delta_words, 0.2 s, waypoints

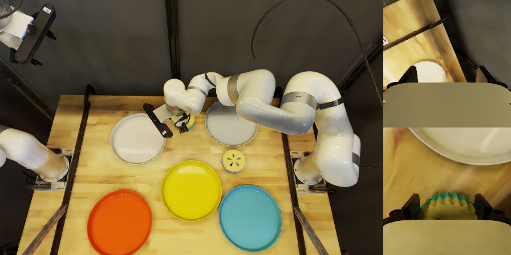R -52 1021 497, 0 100 0, -57 0 82, 78. L -465 630 570, 14 96 23, 39 -26 88, 89. Camera 1057, 1 90 43, 100 -1 0

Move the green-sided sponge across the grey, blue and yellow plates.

R right 1 down 17 away 3 tipaway 0 close 11
